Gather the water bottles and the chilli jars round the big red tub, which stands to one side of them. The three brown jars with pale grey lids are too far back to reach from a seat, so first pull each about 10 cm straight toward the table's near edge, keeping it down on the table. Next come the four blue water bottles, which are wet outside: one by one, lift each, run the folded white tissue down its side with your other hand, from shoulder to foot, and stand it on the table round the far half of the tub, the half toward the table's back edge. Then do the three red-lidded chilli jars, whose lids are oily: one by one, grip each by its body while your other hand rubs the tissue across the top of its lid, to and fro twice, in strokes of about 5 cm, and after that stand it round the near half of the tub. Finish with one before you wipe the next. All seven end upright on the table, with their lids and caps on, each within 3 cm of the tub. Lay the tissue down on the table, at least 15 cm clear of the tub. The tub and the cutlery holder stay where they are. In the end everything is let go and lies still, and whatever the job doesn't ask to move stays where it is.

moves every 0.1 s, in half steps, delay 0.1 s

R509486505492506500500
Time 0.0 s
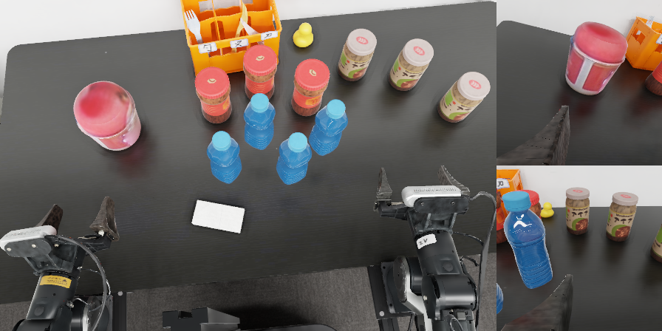C570 R570691313499534594600498502100 L425690298506532595596472504100

R518470510483510501500
R536448534468520501500
R550434555457528504500
R571440584453534505493
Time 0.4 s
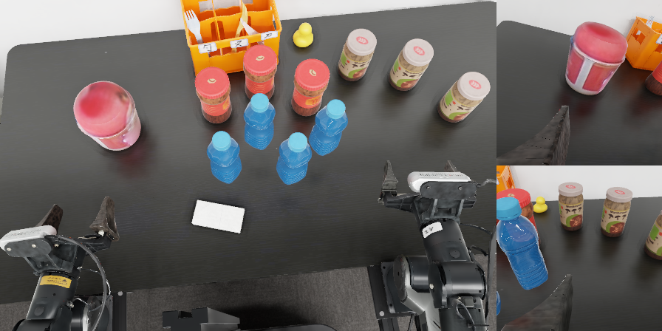C570 R573686315504545589600498496100 L425690298506532595596472504100

R584454603450534508493
R597484613451532510494
R603506617452530513500
R602530604459526513500
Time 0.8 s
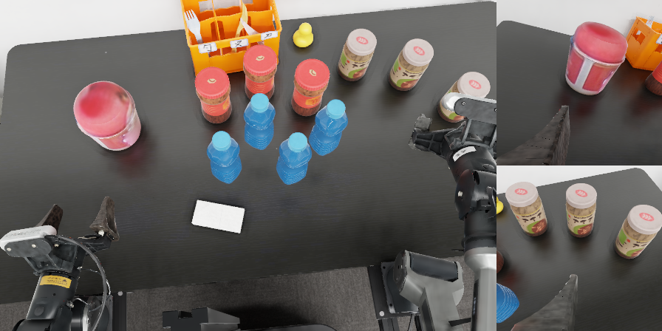C570 R587679332518568571597498477092 L425690298506532595596472504100

R598542590462524514500
R579544564472518510500
R558536543481514509500
R533522521490508505500
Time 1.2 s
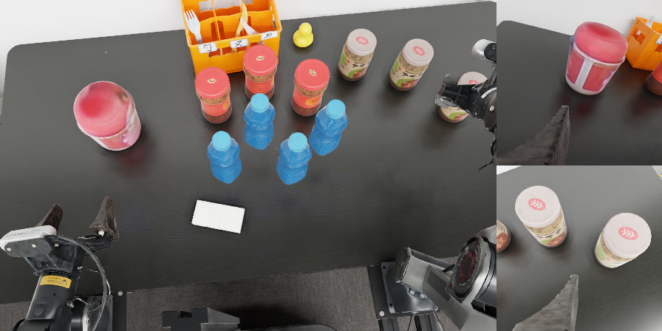C570 R601685347521582553594499465091 L425690298506532595596472504100

R518510510495504503500
R508502502
R504500501
R504502501
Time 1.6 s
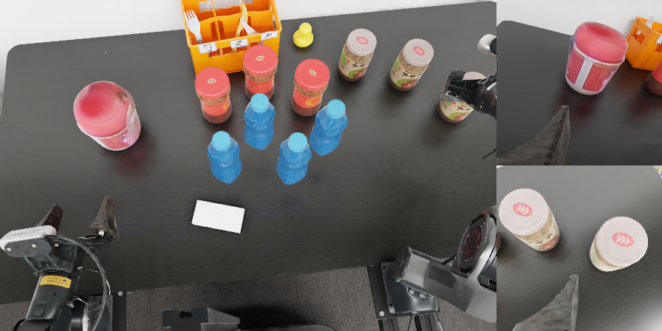C570 R604687349521584550593499464091 L425690298506532595596472504100

R504500501
hold
hold
hold
hold
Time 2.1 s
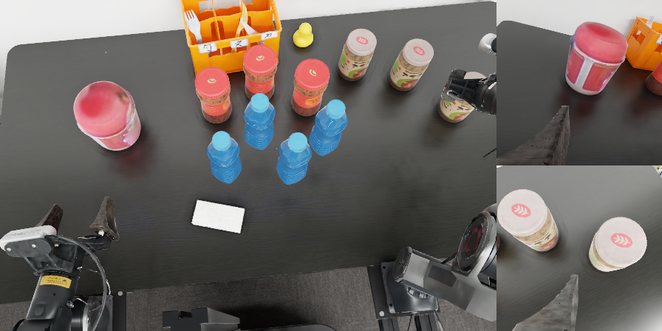C570 R604687349521584550593499463091 L425690298506532595596472504100

hold
R508528515500502500500
R517556528
R527588550
R530610561
R526596554
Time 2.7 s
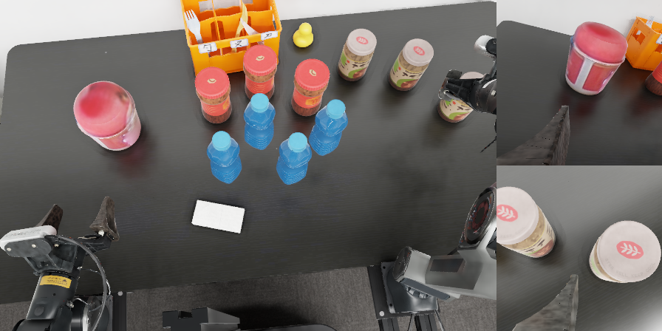C570 R607697354520585549593499463091 L425690298506532595596472504100

R520574544
R511538526502502499485
R504516514502502499485
R502500509504502499492
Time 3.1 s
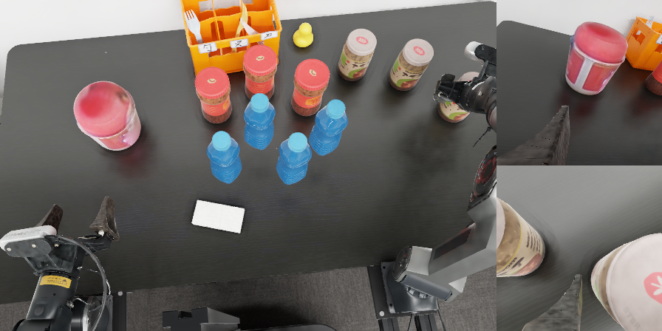C570 R609710359520586547592500462081 L425690298506532595596472504100

R502494509
R500494508
R500494506
R498496506502498499472
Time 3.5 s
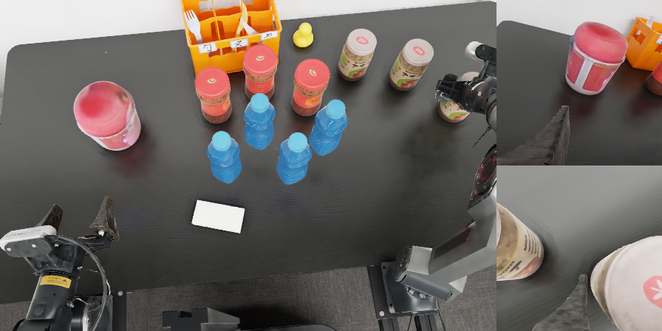C570 R610710360520585548592500461077 L425690298506532595596472504100

R499498504501498498472
R498498501501498498485
R499498502501500498486
R500498500501500498486
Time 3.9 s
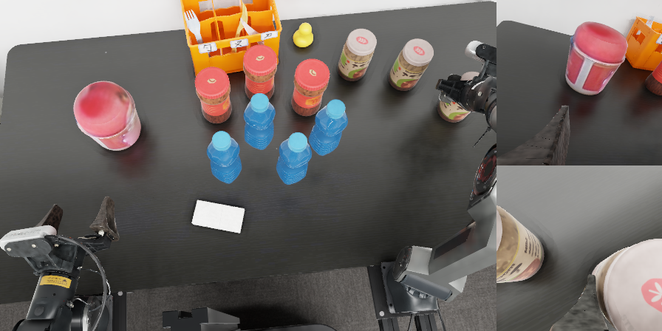C570 R610709360521585548592500461063 L425690298506532595596472504100

R500498500500500500486
hold
hold
hold
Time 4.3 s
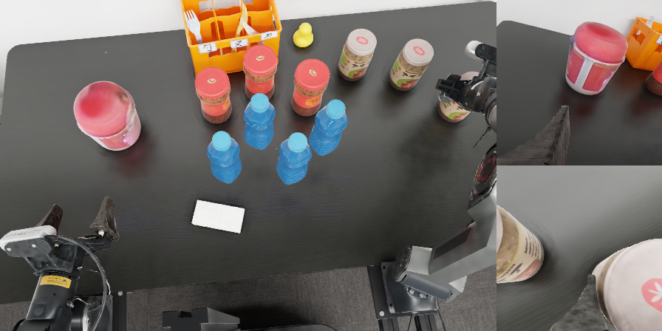C570 R610709360521585548592499461063 L425690298506532595596472504100

hold
R503500478
R505500456
R509502423
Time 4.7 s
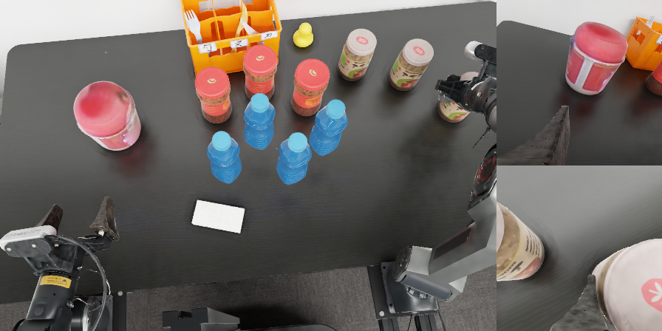C570 R610709360521585549593499462063 L425690298506532595596472504100

R511502401
R513504395
R511502401
R509502421498502499490
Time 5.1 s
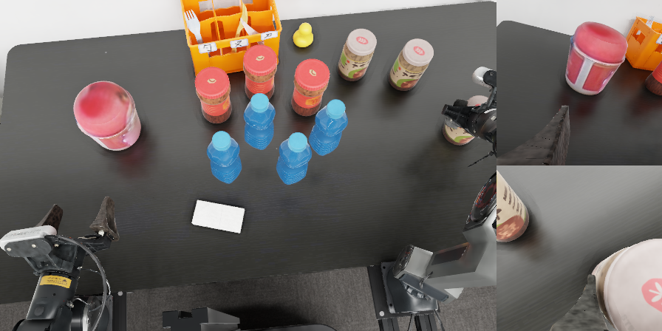C570 R611709347520585549593500462063 L425690298506532595596472504100

R504502439
R501502463
R498502479
R497502489
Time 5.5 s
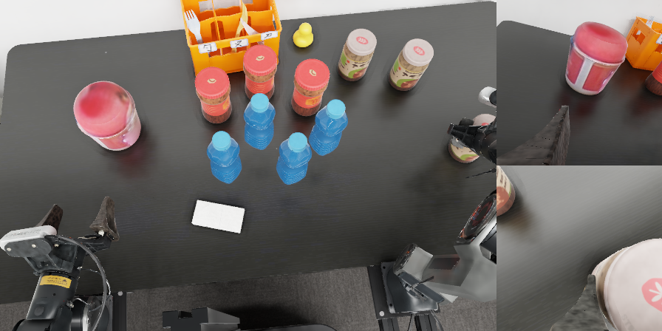C570 R612709337521585549592499462063 L425690298506532595596472504100

R498502491
R498502493
R498502493
R498502493
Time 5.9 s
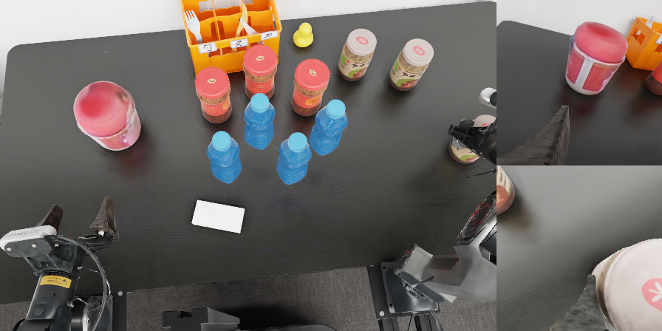C570 R612709336521585549592499462063 L425690298506532595596472504100

R497502495
R497500497
hold
hold
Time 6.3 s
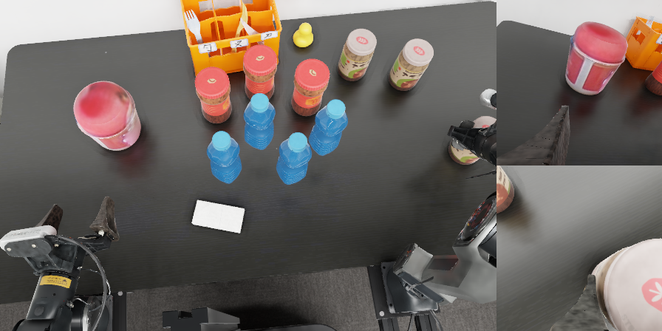C570 R612709335521585548592499461063 L425690298506532595596472504100

hold
hold
R500500500500502500514
R500498500500502500511
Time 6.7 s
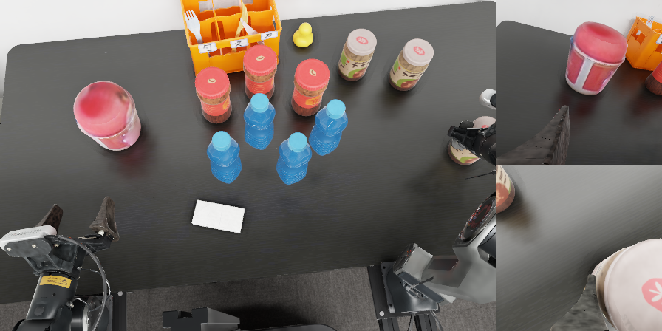C570 R612709335521585548592500461064 L425690298506532595596472504100

R498476491501502498507
R494454484
R482416482
R476388484498498501500
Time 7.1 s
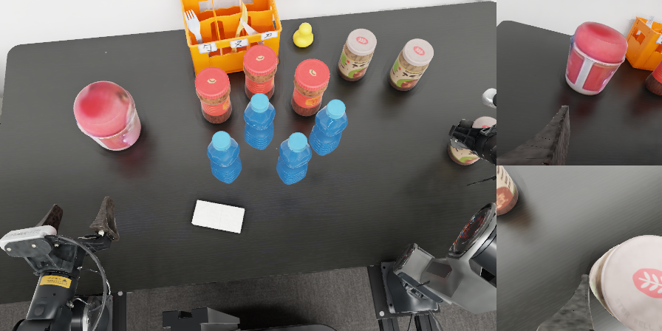C570 R611704334522585549592499461073 L425690298506532595596472504100

R453388523495488503504
R429404562491478503500
R411442607488470505510
R406474630486470504509
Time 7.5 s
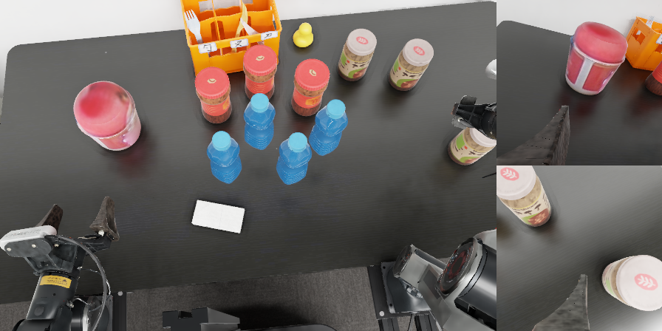C570 R603686339517585549595499468078 L425690298506532595596472504100

R408502639486474504508
R412512639487476502500
R431516611491482502500
R450516583494486500500
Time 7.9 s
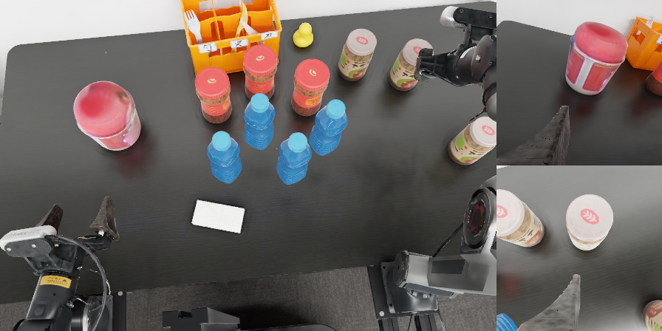C570 R588685362508589545599500484088 L425690298506532595596472504100

R473514546496492501500
R489508522
R498506508
R498506506
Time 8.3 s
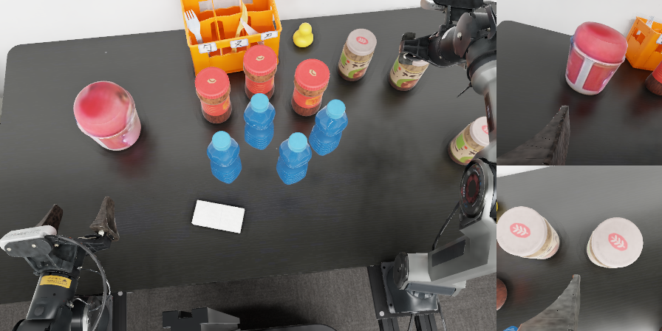C570 R583686369506590544599500488088 L425690298506532595596472504100

R498506506
R498504506
R499504504
R497502503
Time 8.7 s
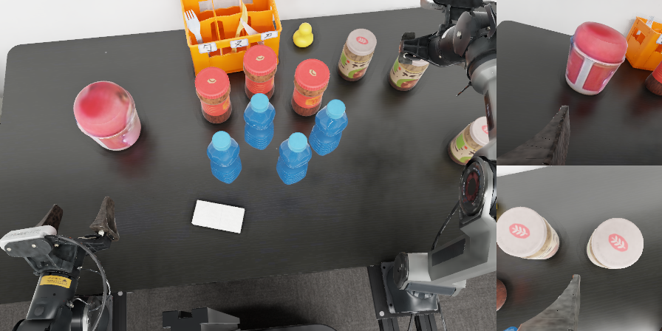C570 R583686369505590544599500488088 L425690298506532595596472504100

hold
hold
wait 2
R502528513
R502556528
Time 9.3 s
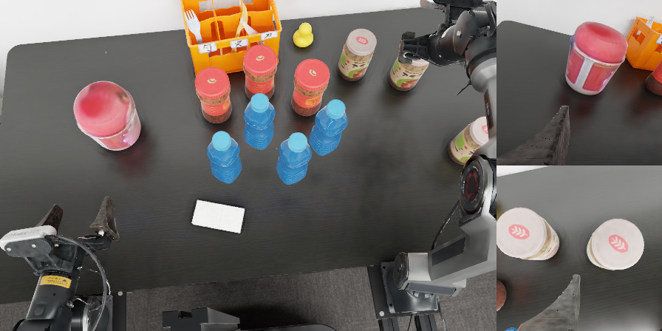C570 R583687370505590543599500488088 L425690298506532595596472504100

R505592547
R506614556
R506602550
R507580540
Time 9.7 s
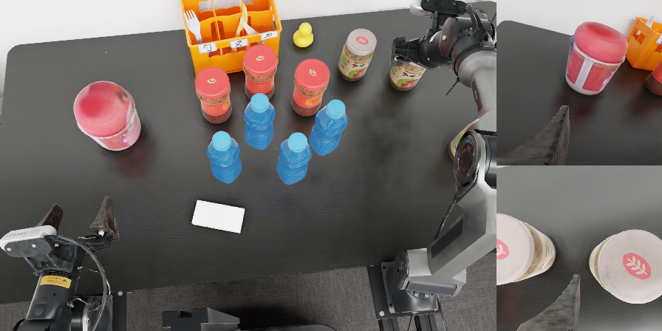C570 R584701376505591542599500489088 L425690298506532595596472504100

R504542522505500497488
R502516513507500498488
R501504504504500499494
R501500502
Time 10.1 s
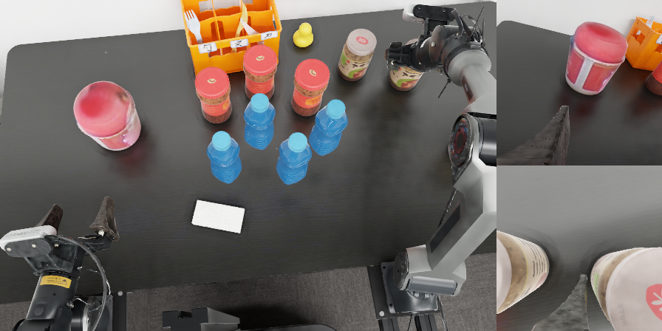C570 R584709380505590543599499489077 L425690298506532595596472504100

hold
hold
R500502500502500501472
R500502500502500501472
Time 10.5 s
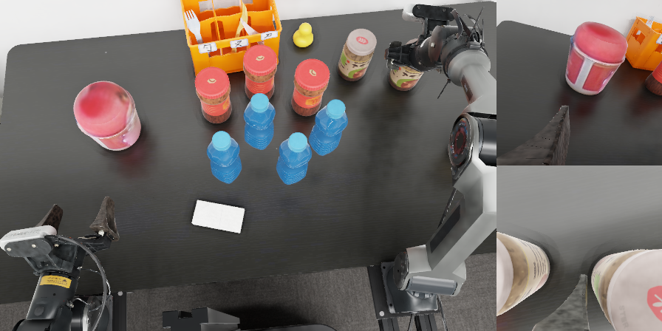C570 R584709380505590543599499489077 L425690298506532595596472504100

R500500500500500500484
R498500499500500500486
R500502500500500500486
R500502500500500500486
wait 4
R502502480
R504502457
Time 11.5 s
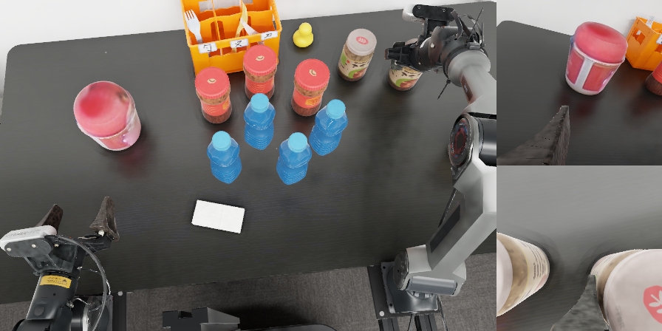C570 R584709380506590544599499489063 L425690298506532595596472504100

R506504426
R511506403
R515506396
R515506396
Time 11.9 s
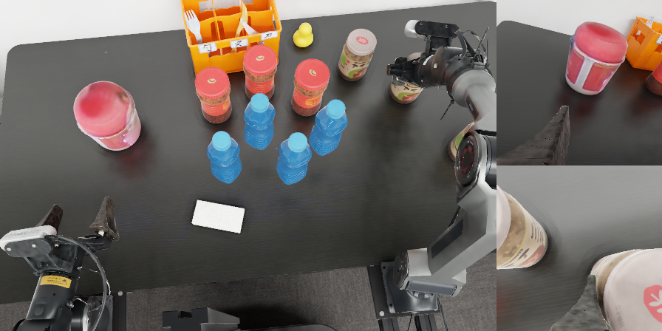C570 R585709370506589546599499490063 L425690298506532595596472504100

R511504414
R509506430
R506504458
R505504476
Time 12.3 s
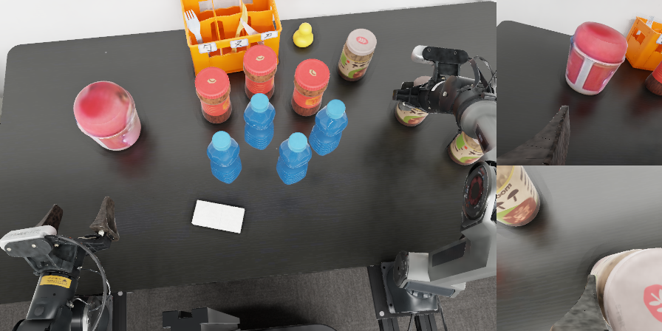C570 R586709358506589546599499489063 L425690298506532595596472504100

R504502487
R503504489
R503504489
R503504489494502500490
R503504490
R501504490
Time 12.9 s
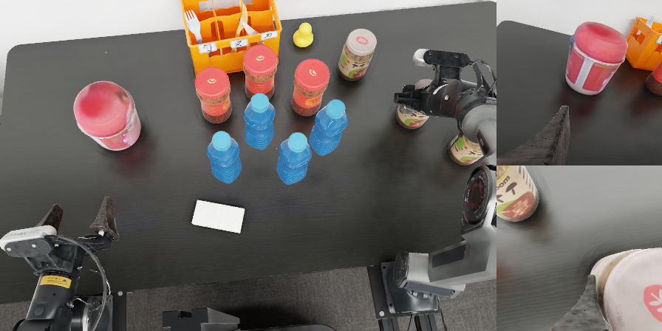C570 R586709356506589546599499489063 L425690298506532595596472504100

R500502492
R501502496
hold
hold
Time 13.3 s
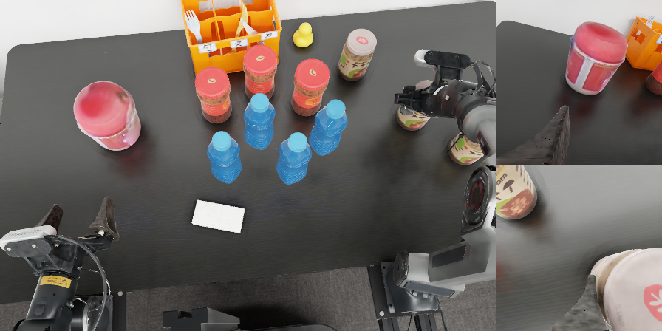C570 R587709356506589545599499488063 L425690298506532595596472504100

hold
R500500500500500500514
R500498500500498500511
R499476496502500501507
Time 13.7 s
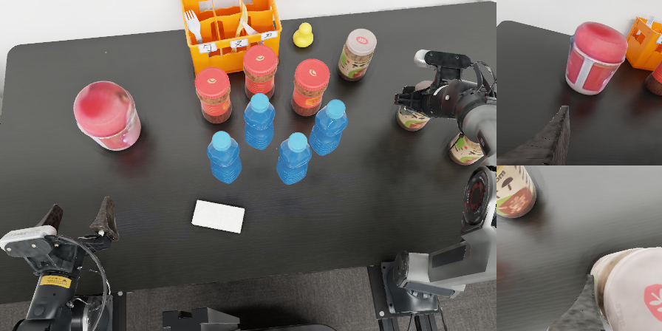C570 R586709355506590543599499488070 L425690298506532595596472504100

R499448496
R495410496508488500500
R493380502511474499500
R483376535515448498505
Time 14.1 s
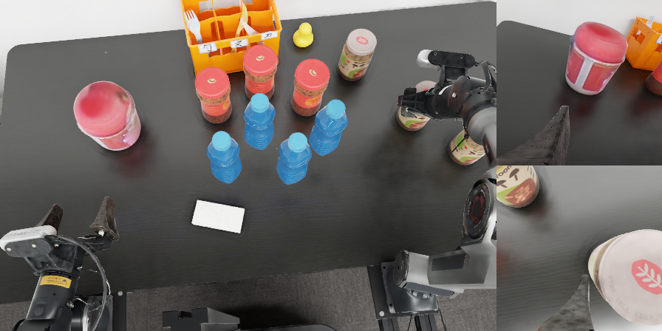C570 R587703352504591541600499492073 L425690298506532595596472504100

R471386562516430501505
R448418589518414503510
R432450601515406505507
R412482599515406507507
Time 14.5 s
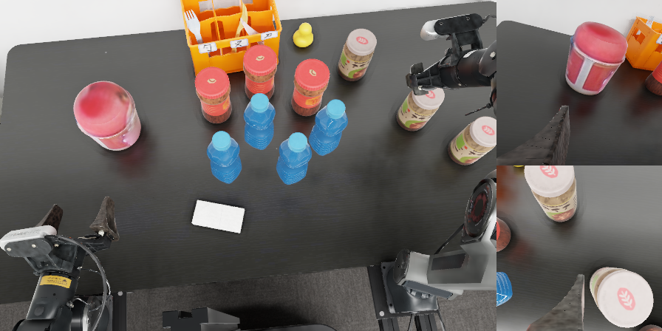C570 R582687361487589545596499529083 L425690298506532595596472504100

R401498591513408506500
R407502572511432505500
R420500557509454505500
R450494535507478504500
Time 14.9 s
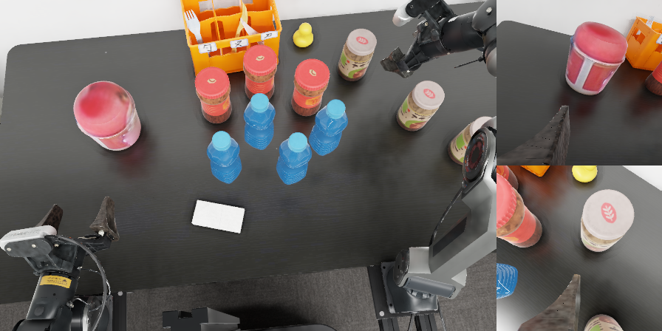C570 R570689374466587536573500569088 L425690298506532595596472504100

R470488522507490504500
R485486514507496504500
R488486511508498502500
R490486512508500502500
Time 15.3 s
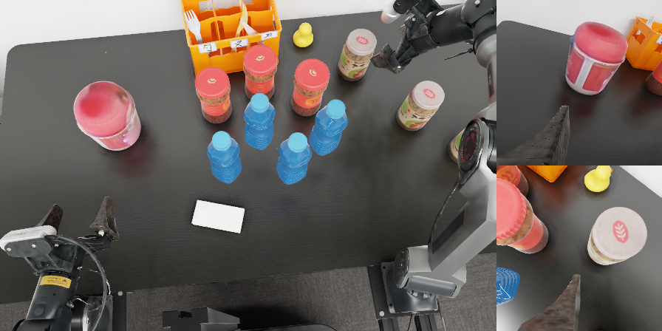C570 R566690376463586534568500573088 L425690298506532595596472504100

R490486512507500504500
R491488510505500504500
R493490508
R496494505
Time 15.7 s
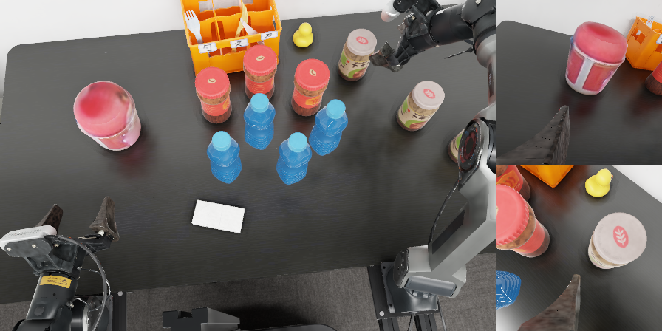C570 R565689377461585535568501574088 L425690298506532595596472504100

R501496504
R501498502
hold
hold
